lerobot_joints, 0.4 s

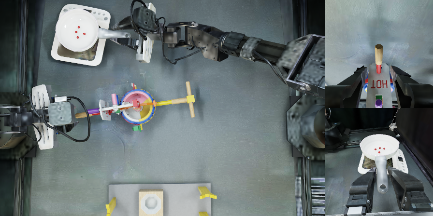R joints -31 35 3 -48 -31 38, 252 136 105, 11 96 -26, 99 -12 -1, 23. L joints 4 -42 62 6 39 -9, 29 243 108, 8 -50 -87, 99 15 0, 35. Camera 0 7 849, 7 0 -100, 0 -100 0
{"right_j1.pos": -31.1, "right_j2.pos": 34.7, "right_j3.pos": 2.6, "right_j4.pos": -48.5, "right_j5.pos": -31.4, "right_j6.pos": 38.3, "right_grip.pos": 37, "left_j1.pos": 3.6, "left_j2.pos": -41.9, "left_j3.pos": 62.0, "left_j4.pos": 6.0, "left_j5.pos": 38.8, "left_j6.pos": -9.5, "left_grip.pos": 58}

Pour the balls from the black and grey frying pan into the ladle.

{"right_j1.pos": -28.2, "right_j2.pos": 19.7, "right_j3.pos": 21.8, "right_j4.pos": -30.5, "right_j5.pos": -30.4, "right_j6.pos": 23.4, "right_grip.pos": 14, "left_j1.pos": 3.6, "left_j2.pos": -41.9, "left_j3.pos": 62.0, "left_j4.pos": 6.0, "left_j5.pos": 38.9, "left_j6.pos": -9.5, "left_grip.pos": 57}
